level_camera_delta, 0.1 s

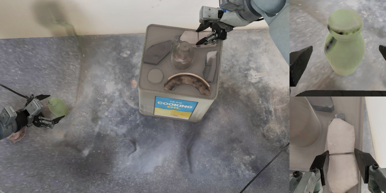R 163 1080 484, -48 88 1, 2 0 100, 40. L -318 1350 336, 61 64 46, 61 0 -79, 94. Camera 1437, 0 96 26, 100 0 0

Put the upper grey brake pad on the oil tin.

R503505500500500499461 L501506502500500500501
